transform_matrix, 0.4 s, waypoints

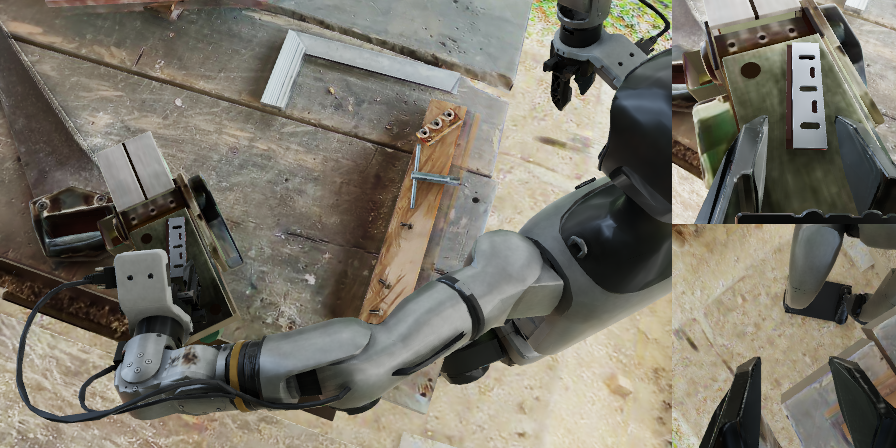R 205 -140 136, -33 -10 -94, -21 98 -3, 39. L 197 450 173, 77 -25 -58, -30 -95 1, 38. Camera -51 355 828, 31 -15 -94, -44 -90 0
right matrix: -0.921 -0.209 -0.328 0.205 -0.187 0.977 -0.100 -0.140 0.342 -0.031 -0.939 0.136; gripper: 0.039
left matrix: 0.555 -0.304 0.775 0.197 -0.168 -0.953 -0.254 0.450 0.815 0.011 -0.579 0.173; gripper: 0.038

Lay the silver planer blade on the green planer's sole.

right matrix: -0.921 -0.209 -0.328 0.206 -0.186 0.977 -0.099 -0.140 0.341 -0.030 -0.939 0.136; gripper: 0.040
left matrix: 0.557 -0.300 0.774 0.196 -0.169 -0.954 -0.249 0.451 0.813 0.008 -0.582 0.181
